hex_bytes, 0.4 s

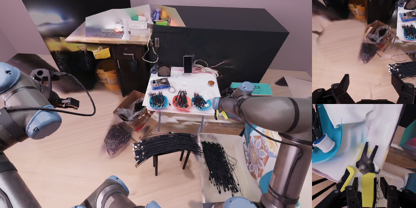R 496 904 765, -8 96 27, 96 0 28, 50. L -374 495 434, -5 87 49, 100 1 7, 88. Camera 921, 0 74 68, 100 0 0

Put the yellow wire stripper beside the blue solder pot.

8088027FF8078017E4FFA800800800800800800000
